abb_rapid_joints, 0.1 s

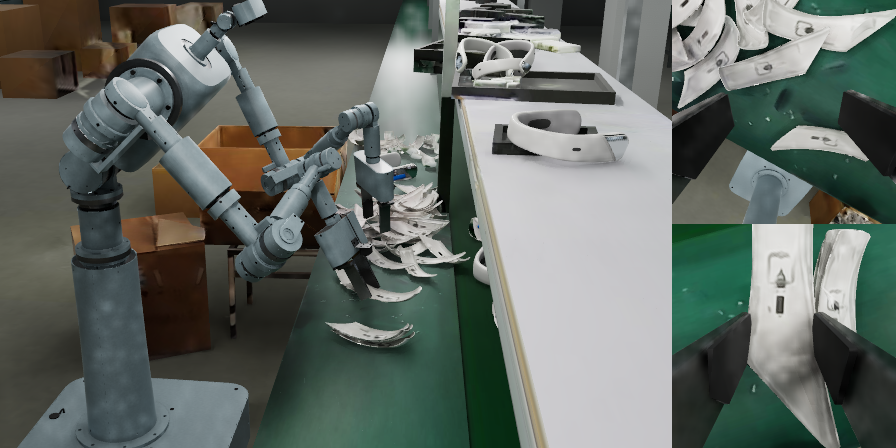R joints 0 82 25 -100 14 107 81, 477 -128 103, 47 -15 -87, -30 -95 0, 45. L joints -163 -101 134 -99 -3 130 -76, 479 198 155, 6 16 -98, 50 -86 -11, 88. Camera 563 -1778 865, -9 93 -34, 100 10 0
T_ROB_R: MoveAbsJ [-0.4,82.5,25.0,-99.8,13.6,107.0,81.0], vmax, fine, tool0;
T_ROB_R: g_MoveTo 45.1;
T_ROB_L: MoveAbsJ [-163.2,-101.1,134.0,-98.8,-2.8,130.2,-75.6], vmax, fine, tool0;
T_ROB_L: g_MoveTo 88.0;

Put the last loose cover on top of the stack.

T_ROB_R: MoveAbsJ [-0.8,81.4,24.9,-101.1,13.7,106.8,81.1], vmax, fine, tool0;
T_ROB_R: g_MoveTo 33.0;
T_ROB_L: MoveAbsJ [-162.9,-101.3,133.8,-98.8,-2.8,130.1,-75.6], vmax, fine, tool0;
